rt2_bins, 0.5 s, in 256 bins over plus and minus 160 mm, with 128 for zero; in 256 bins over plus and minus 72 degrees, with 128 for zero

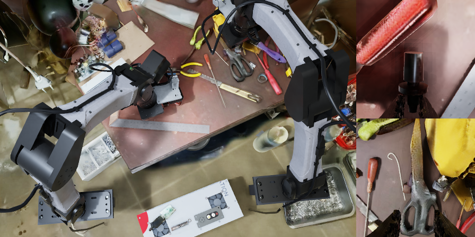R 435 -183 96, 11 3 -99, 44 -90 2, 33. L 272 68 27, 2 -14 -99, -97 -25 1, 16. Camera 8 17 898, 25 -2 -97, -9 -100 0

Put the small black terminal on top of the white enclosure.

0 128 128 128 128 128 128 166 127 128 127 128 128 129 251
